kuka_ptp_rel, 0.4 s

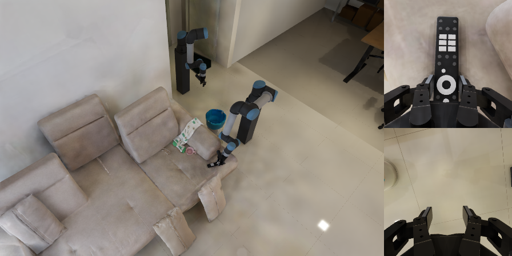R joints -116 -35 123 -178 -90 76, 79 -127 486, 0 0 -100, -20 -98 0, 48. L joints -173 -12 83 -180 -102 32, 698 773 399, 34 -17 -93, -44 -90 0, 37. Camera 1811 1575 2677, -42 -46 -79, -74 67 1

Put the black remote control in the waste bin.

R: GRIP(48.2)
L: PTP_REL {A1 0.08, A2 -3.03, A3 2.39, A4 0.66, A5 -0.03, A6 0.08}
L: GRIP(0.0)
